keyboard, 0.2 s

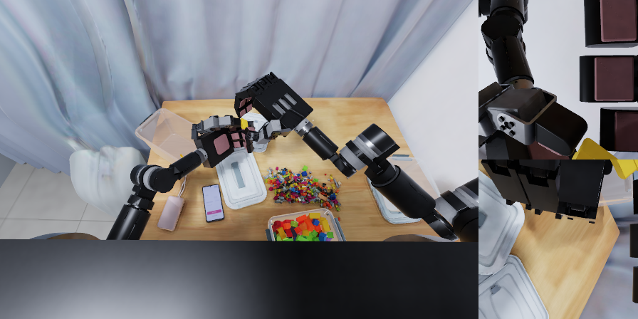R 26 516 439, -98 19 -10, -7 14 99, 59, tips -25 90 164, -23 151 177, -28 174 153, -27 191 125. L 21 528 434, 37 -62 70, -82 -57 -8, 17, tips -19 -99 157, -33 -129 147, -40 -132 110, -39 -150 84. Base. Camera 904, 0 86 50, 100 0 0

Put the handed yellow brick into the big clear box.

R> d3 r13 s4 x1 middle -1 -1 -1 L> x1
